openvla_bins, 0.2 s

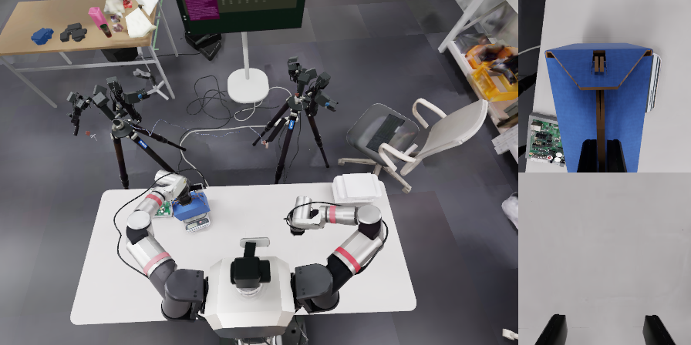R 176 266 1210, 1 42 91, 0 91 -42, 60. L -383 136 1291, 2 42 91, 34 85 -40, 5. Camera 1442, -1 -42 -91

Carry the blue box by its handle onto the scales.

128 128 128 128 128 128 175 128 129 131 128 128 128 0
